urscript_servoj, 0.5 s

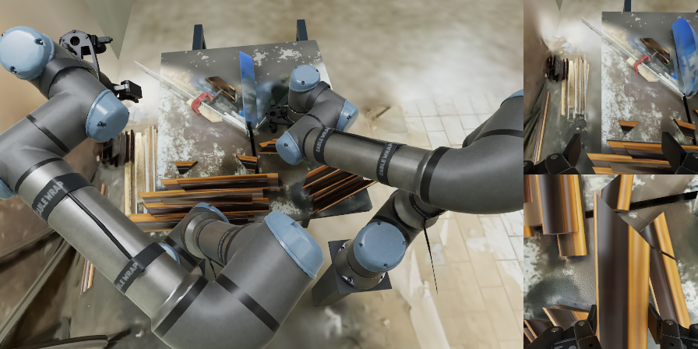R joints -50 -84 -128 -58 90 -43, 384 -130 123, 0 0 -100, 99 -12 0, 56. L joints -44 -52 -111 -86 69 40, 371 334 420, 47 -2 -88, 2 -100 3, 87. Camera -186 19 1003, 47 -3 -88, -9 -100 -2
servoj([-0.8661, -1.4713, -2.2262, -1.0164, 1.5706, -0.7513]) # right
rq_move(92) # right
servoj([-0.7674, -0.9108, -1.9437, -1.5086, 1.2119, 0.7060]) # left
rq_move(1) # left

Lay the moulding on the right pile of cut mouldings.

servoj([-1.0384, -1.1405, -2.5466, -1.0252, 1.5706, -1.2036]) # right
rq_move(167) # right
